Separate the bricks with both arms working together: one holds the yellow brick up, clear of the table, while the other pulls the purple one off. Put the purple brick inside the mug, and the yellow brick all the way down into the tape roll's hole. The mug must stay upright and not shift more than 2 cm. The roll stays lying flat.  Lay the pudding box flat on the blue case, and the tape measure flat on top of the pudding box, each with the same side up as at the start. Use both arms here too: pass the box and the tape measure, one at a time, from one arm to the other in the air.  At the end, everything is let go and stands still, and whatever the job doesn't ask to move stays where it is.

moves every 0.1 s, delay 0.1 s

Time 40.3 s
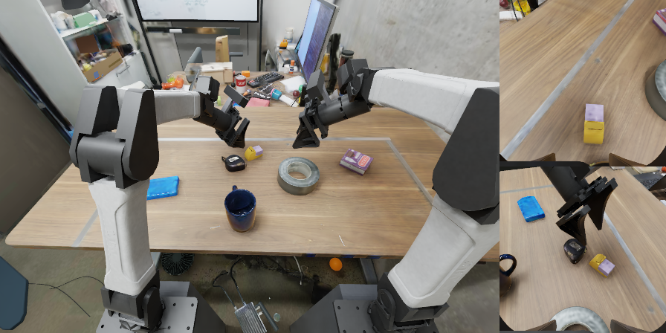C546 R531594368423558526530498595063 L488611390562567541553503415062

R482521487494480502500 L503522487492503502500
R484520487493482502500 L503522487492503502500
R484518490494483502500 L503522487492502502500
R485519489493485501500 L503522487492502502500
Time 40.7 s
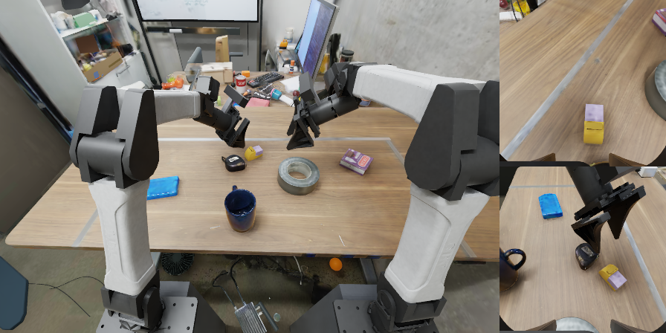C546 R526596370419558512513497599063 L488611390562567541553503415062

R487520487492487501500 L503522487492502502500
R489519488492488501500 L503522487492502502500
R489518489492488501500 L503522487492502502500
R489518489492489501500 L503522487492502502500
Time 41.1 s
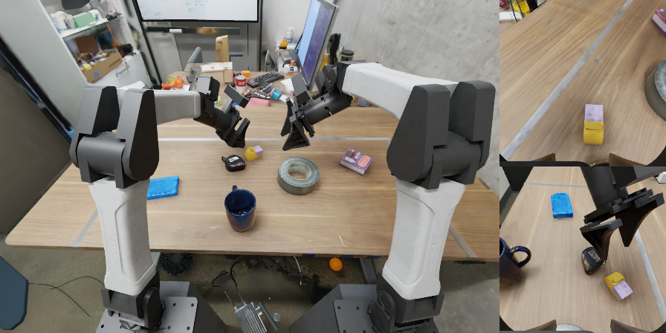C546 R523597371418557503501496600063 L489611390562567541553503415062

R490518488492490501500 L502522488492502502500
R493517487492493501500 L500519490493502501500
R495516487492495501500 L499513493495501501500
R496514488492497501500 L499507496
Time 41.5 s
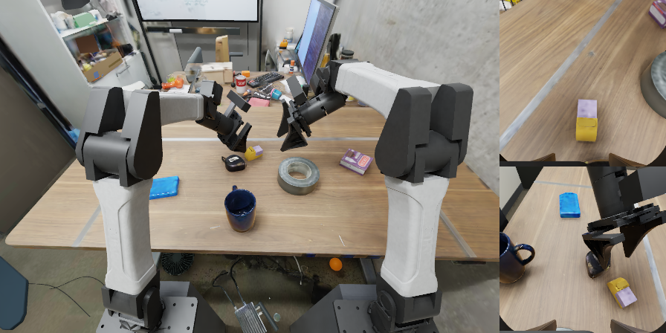C546 R521598371418557497494496600063 L490616388562570536551499414062

R496514490492497501500 L499504498
R497514491493498501500 L499504498
R496514491493498501500 L499504498
R496515491493498501500 L499504498
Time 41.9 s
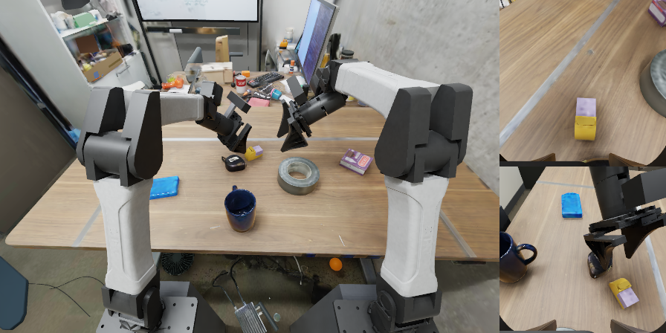C546 R521598370418557496493496600063 L490616387562570536551499414062

R496515491493498501500 L499504498
R496515491493498501500 L499504498
R497515491493498501500 L499503498
R496515491493498501500 L499503498
R497515491493498501500 L499503499
R497514491493498500500 L499503499
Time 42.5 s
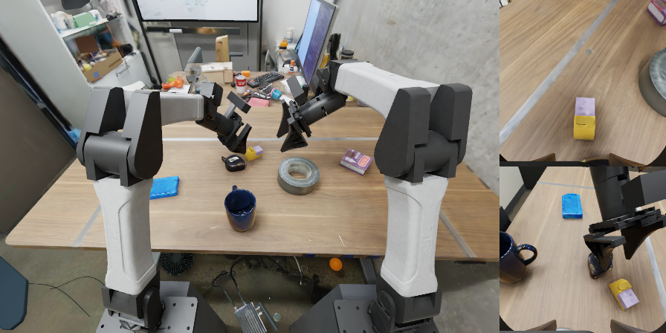C546 R521598370418557496493496600063 L490616387562570535551499414062

R498514491492498500500 L499503500
R498514492493499500500 L499502500
R498513493493499500500 L499502500
R498510494495499501500 L499502500
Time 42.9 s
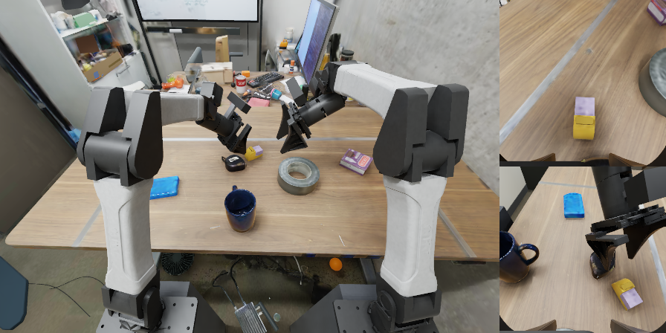C546 R521599369418557495492498600063 L490616387562570535551498414062

R498510494495499501500
R498510494495499500500
R498511494495499500500
R498511494495499500500
R498511494495499500500
R498511494495499500500
R498511494495499500500
R498510494495499500500
R499509495495499500500
R500506496496500500500
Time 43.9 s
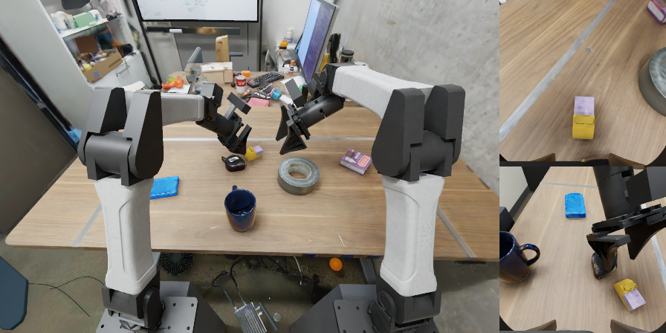C546 R520601369418557493492500600063 L490617387562570535551498414062

R500502497
R500500498
R500500498
R500500498 L505504502
R500500498 L510509505
L513512508
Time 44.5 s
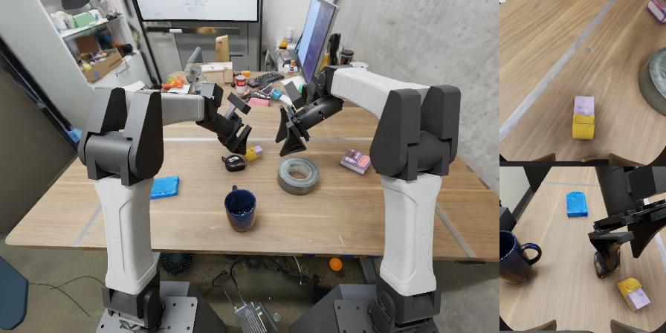C546 R520602368418556492491502600063 L490618386562571534551497414062

R501500498 L517512510
L518505514503500499500
L517500518505499499500
L512494519507498498500
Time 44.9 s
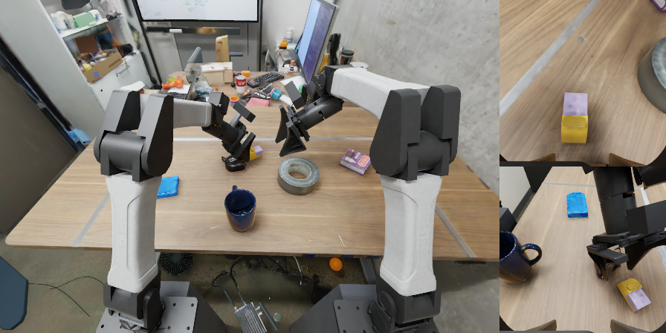C546 R520602368418556492491502600063 L493625385562573529548493413062

L511494518507497498500
L510495517506497499500
L511498517505497499500
L509498515505497499500
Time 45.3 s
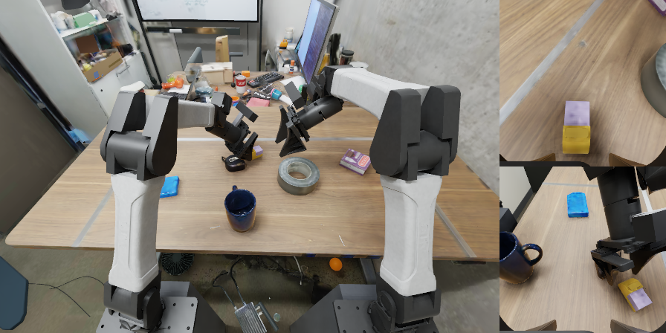C546 R520602368418556491491503600063 L495626387563572530548494412062

L509497515505497499500
L508496516505497500500
L509498517505497500500
L509497516505497500500
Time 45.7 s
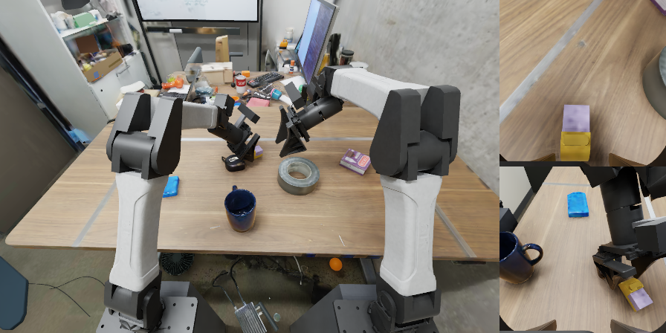C546 R520602368418556491491503600063 L497628388563572529548494412062

L507495514505497500500
L505493513506497500500
L504491514506496499500
L504491514506496499500
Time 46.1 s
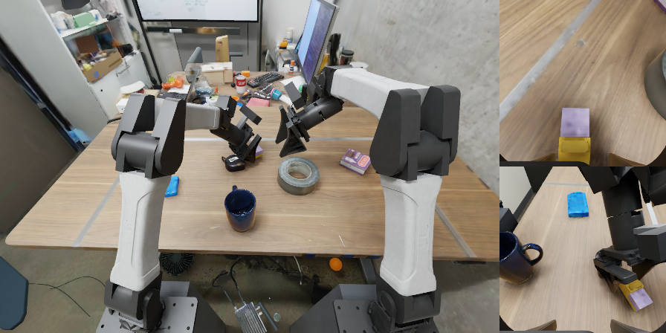C546 R520602368418556491491503600063 L498629388563572529547494412062

L503491513506496500500
L503492512505497500500
L503492511505497500500
L503492511505497500500
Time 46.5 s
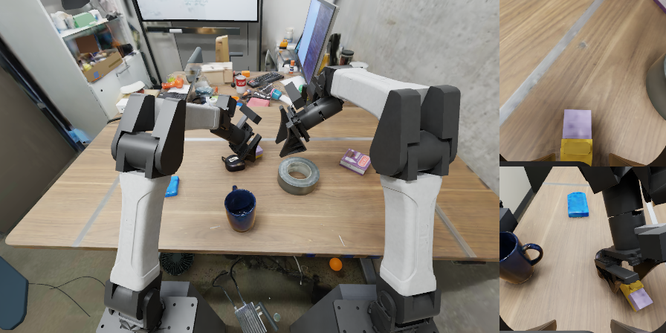C546 R520602368418556491491503600063 L498629389563572530548494412062

L503492511505497500500
L503492511505497500500
L503492511505497500500
L503492511505497500500
L503492510504497500500
L503493508504498499500
L502494506503499499500
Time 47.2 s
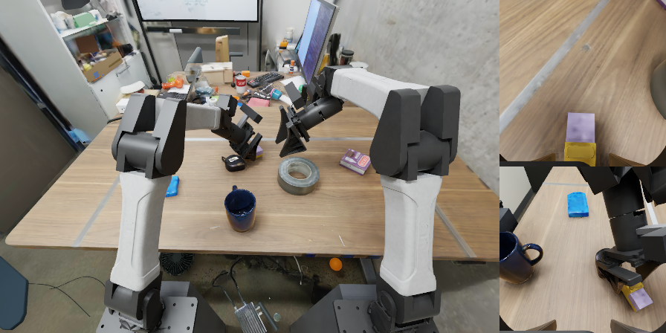C546 R520602368418556491491503600063 L498628390562572532550496413062

L501495505
L500496503
L500496502
L500496502
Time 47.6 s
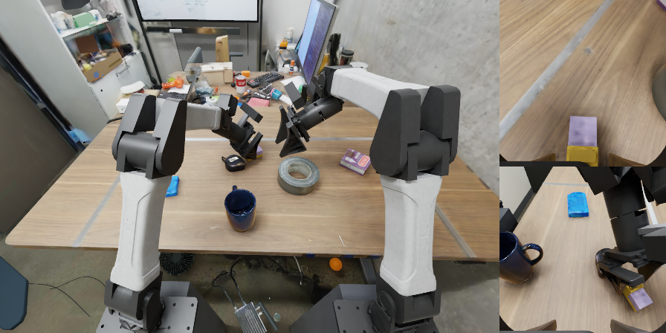C546 R520602368418556491491503600063 L499628391562571533550497413062

L500497502
L500497502
L500496502
L500496502
L500497502
L500496502
L500494501
L501491500
L501492500
L501494500
L501494500
L500494500
L500494501
L500494501
L500494501
L500494501
L500494501
L500494501
L500494501
L500494501
L500494500
L500494500
L500495500
L500495500
L500494500
L500495500
L500495500
L500495500
L500495500
L500495500
L500495500
L500495500
L500495500
L500495500
L500495500
L500493501
L500491500
L500494500
L500498500
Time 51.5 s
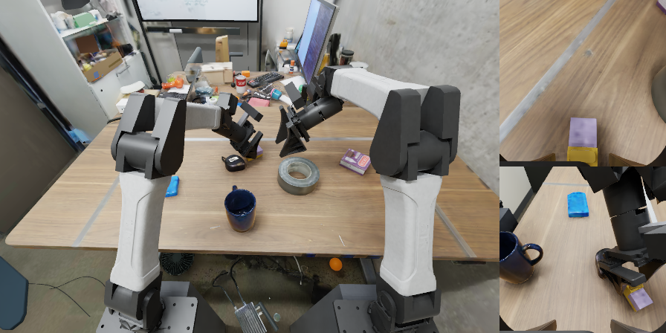C546 R520602368418556491491503600063 L499626391562570534550498414062

hold
hold
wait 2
R493498500501498502500 L500500499499500500460
R486497500502495504500 L500500499499500500460
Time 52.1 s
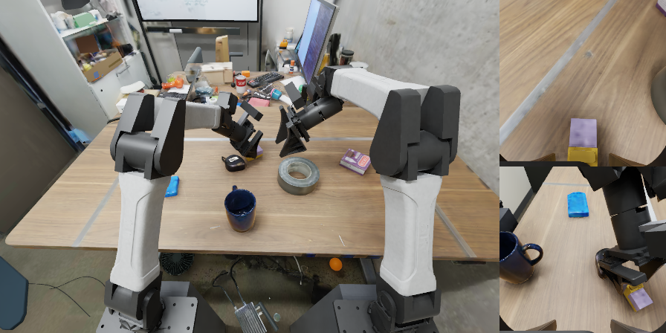C546 R520602368418556491491503600063 L499626392562570534550498413055

R487497500501496504500 L500500499499500500460
R489497501501496503500 L500501499499500500471
R493499502501497502500 L500501499499500500472
R496501503 L500500499499500500472
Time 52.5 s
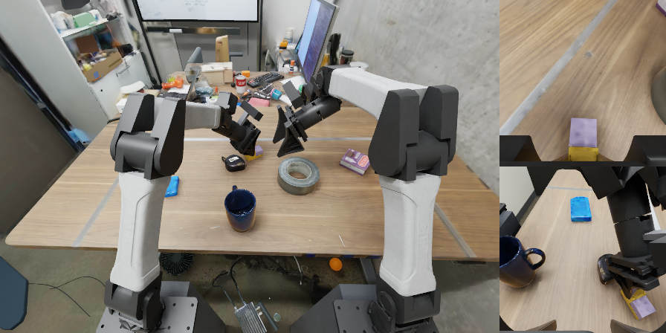C546 R518601367417554490489502599063 L499626392562570534550498414029

R497503503 L500500499499500500472
R497504503
R497504503 L500491499
R497504504 L500481499
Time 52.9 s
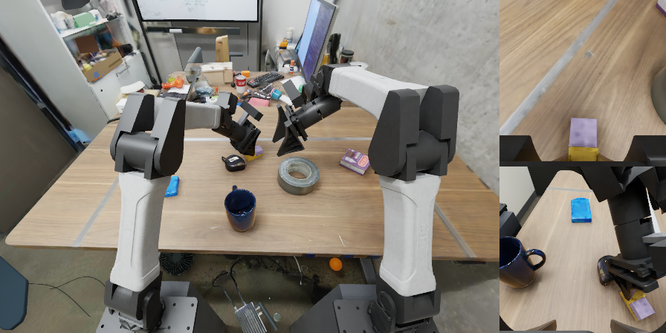C546 R518600367417554489489502599063 L499626392562570534550498414029

R497504504 L500469499
R497504504 L499461498
R497504504 L498458491498504500490
R497504504 L497459484496508499490
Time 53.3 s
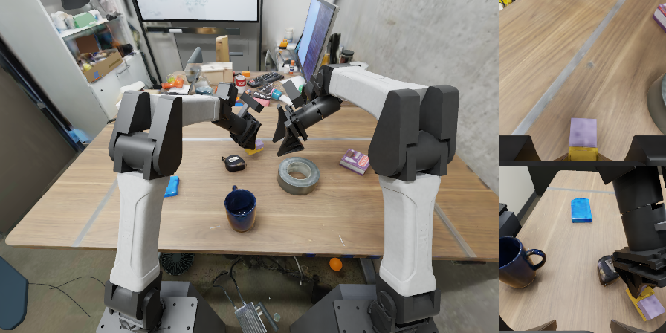C546 R518600367417554489488502599063 L500618393563569536550499414029

R497504503 L495470468495513498490
R498506501 L494482454494517497490
R498505500 L494492450493517497490
R498503500 L493503449494517497490
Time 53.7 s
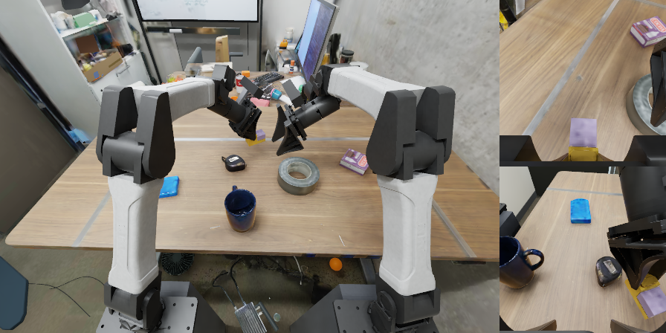C546 R518600368416554489488501599063 L500605388567567531542499409029

R498502500 L493511453495516497490
R498502500 L494515456496515498490
R498502500 L495512463497514498490
R499502500 L496508471499512497490
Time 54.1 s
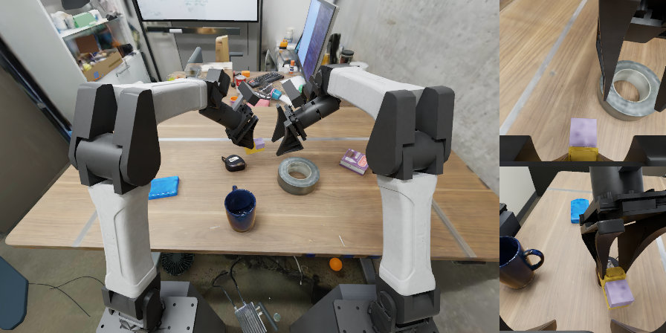C546 R517600368416554489487501599063 L499605375572567519529497404029

R500502500 L498506476499511497490
L498506478499509497490
L499507480499509498490
L499509479499508498490
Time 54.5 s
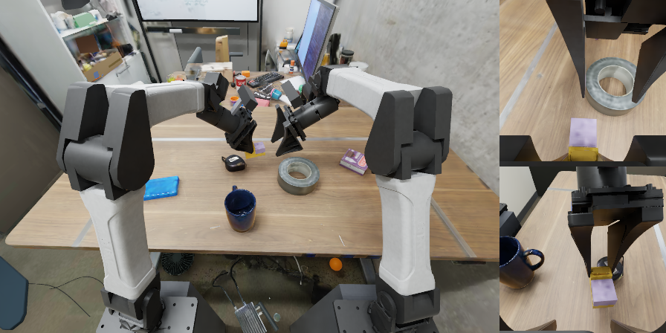C546 R517601368416554488487501599063 L499604371574565515522498402029

L499508480499508498490
L500508480499508498490
L501507483500507498490
L500507485499506498490
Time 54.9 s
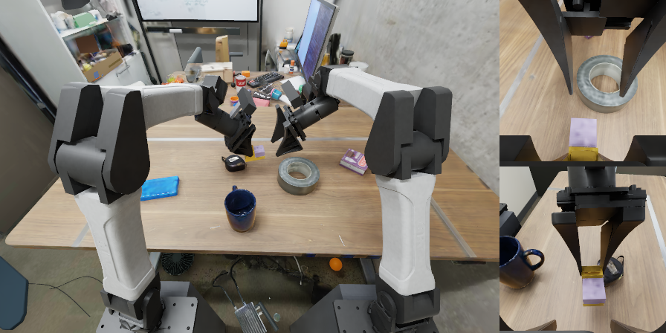C546 R517601368416554488487501599063 L498605368575565513518500402029

L499507488498504499490
L500506491498504499490
L500506491498503499490
L500506491498503499490
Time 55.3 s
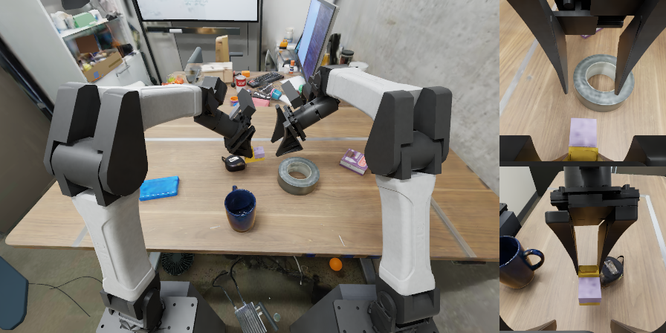C546 R517601368416554488487501599063 L498605367575564513516500401029

L500506491498503499490
L500506491498503499490
L500506491498503499490
L500506491498503499490
L500506491498503499490
L500506492498503499490
L500504493498502499490
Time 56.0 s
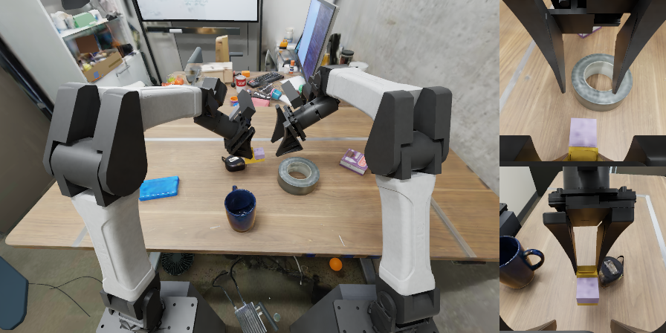C546 R517601368416554488487501599063 L498605367576564511515500401029

L500502496
L499502497
L499502497
L499502497
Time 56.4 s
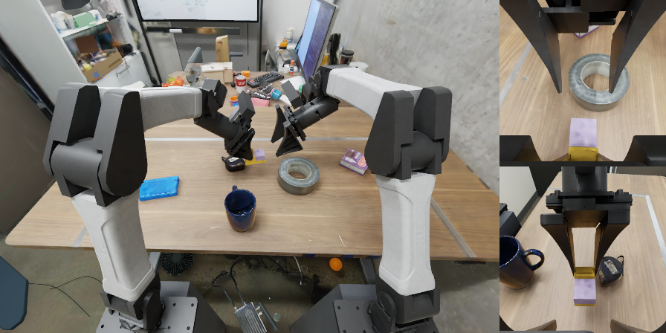C546 R517601368416554488487501599063 L498606366576564510514500401029

L499502497
L499502497
L499502497
L499502497
L499501498
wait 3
R493504499500501501500
R487507497
R482511497501502502500
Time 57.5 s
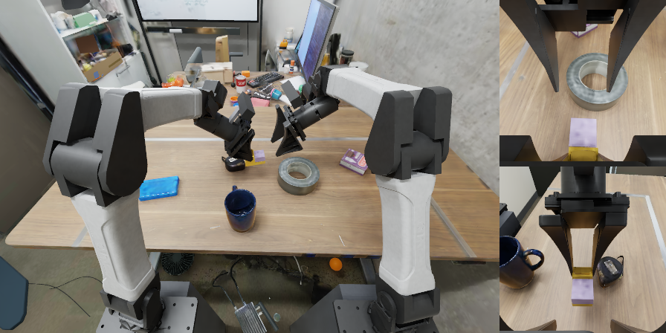C546 R517602368416553488487501599063 L498606365576564509513499401029

R480509496
R484499499503502502500
R487490503506502502500
R490487504506503502500
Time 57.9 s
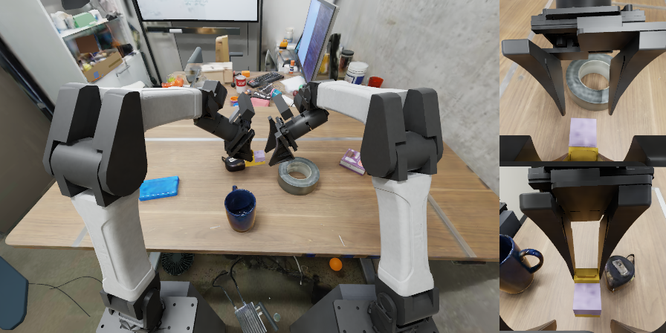C546 R511609366416553486487505599063 L498606365576564509513498401028

R490488501505502502500
R492487500504502501500
R491486499505501501500
R491487499504502501500
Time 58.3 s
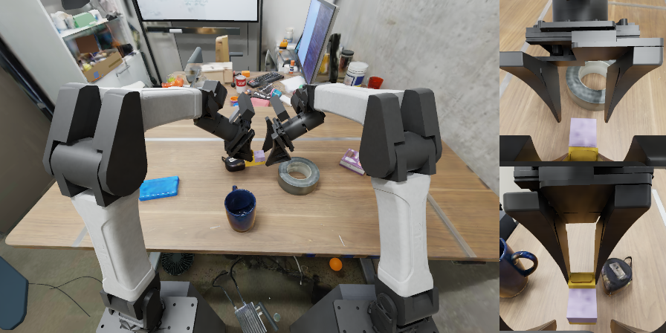C546 R510610367416553487488504599063 L498606365576564509513498401028

R491489498504502501500
R492488498504502501500
R495485499505501501500
R497483500505501501500
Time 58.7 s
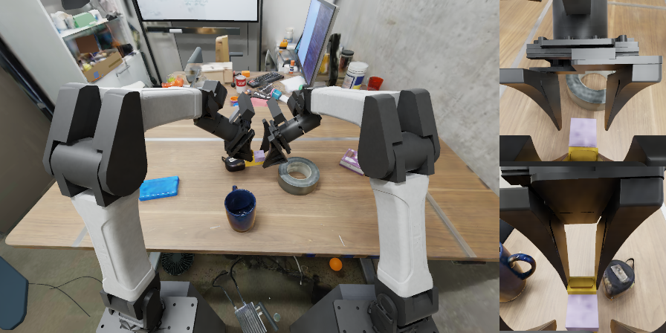C546 R507612366416552487488505599063 L498606365576564509513498401028

R499482500505501501500
R499482500505502501500
R499482500505502501500
R499482500505502501500
R499483499504501501500
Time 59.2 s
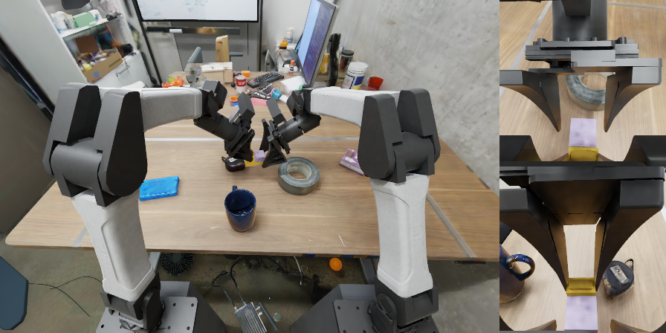C546 R507612366416552488488504599063 L498606365576564509513498401028

R499483499504501500500
R499484499504501500500
R499484499504501500500
R499484498504501500500
R499484498504501500500
R499484499504501500500
R499484498504501500500
R499484498504501500500
R499484498504501500500
R499484498504501500500
R499484499504501500500
R499485499504501500500
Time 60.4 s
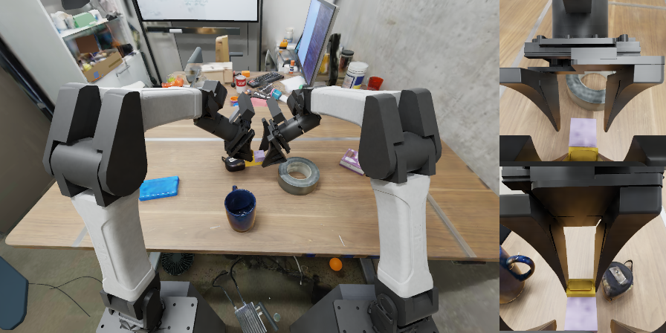C546 R507610366415552488488503599063 L498606365576564509513498401028

R500490500
R501497500
hold
hold
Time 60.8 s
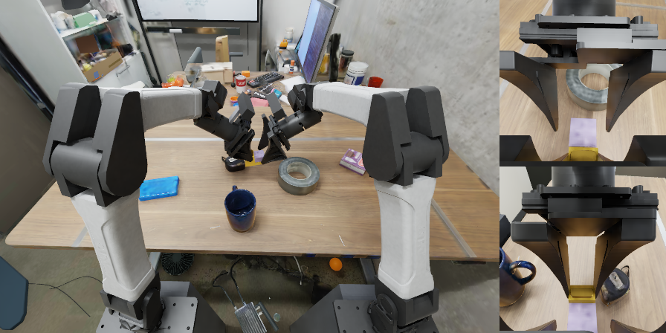C546 R506608366415552490488501599063 L498606365576564509513498401028

hold
hold
hold
R501498501
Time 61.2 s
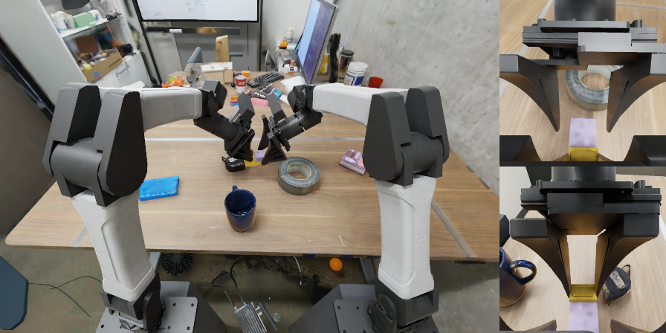C546 R507608366415552489488501599063 L498606365576564509513498401028

R501498501
hold
hold
hold
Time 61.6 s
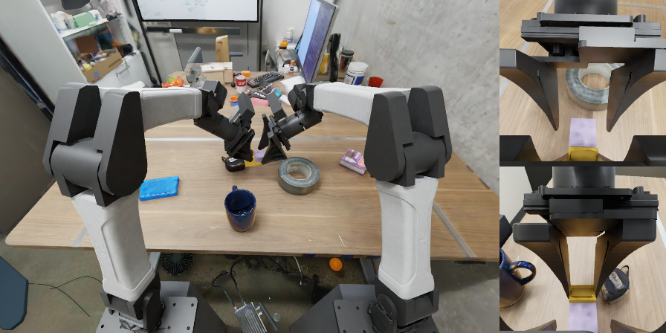C546 R507607366415552490489500599063 L498606365576564509513498401028

hold
hold
hold
hold
R500500500500500500460
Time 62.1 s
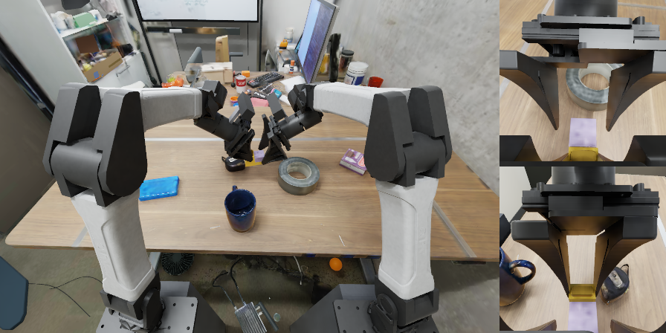C546 R507608366415553491489500599063 L498606365576564509513498401028

R500500500499500500460
R500500500499500500460
R500500500499500500471
R500499500500500500473
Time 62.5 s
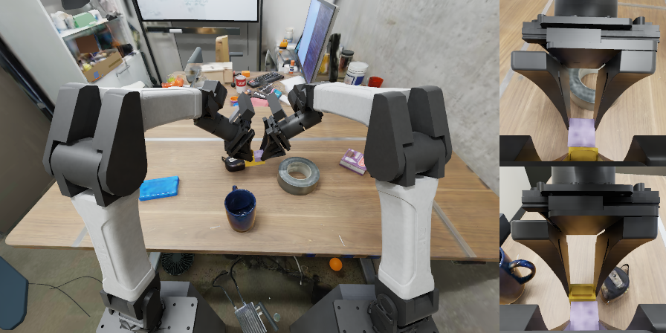C546 R507608366415553491489500599028 L498606365576564509513498401028

R500500500500500500473
R500500500500500500473
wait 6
R506494501
R511487501
R519481500500500498490
R526476500501500496490
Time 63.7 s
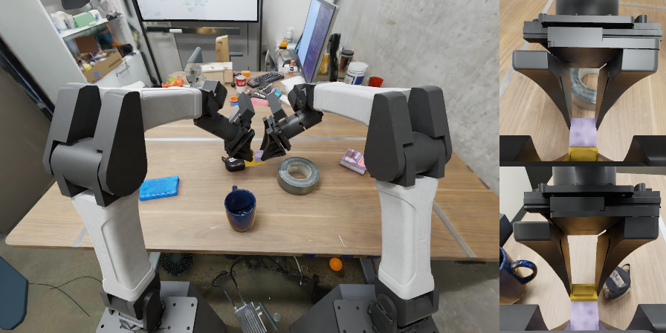C546 R507607366416553490489501599028 L498606365576564509513498401028

R523475487503500490490 L489495507
R516477472503500484490 L479489513499498501490
R509482470502499485490 L479490512
R499486464501499485490 L473496513497498502490
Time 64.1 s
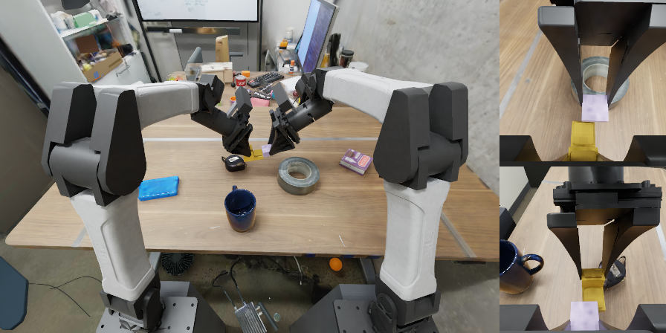C546 R513599363421560493490498599028 L496601368577563512514502401028

R494495461498500484490 L471505508493499503490
R494501457496502482490 L469506510491499503490
R496502469497503486490 L476513507490499503490
R496500470498504486490 L477517503489499503490
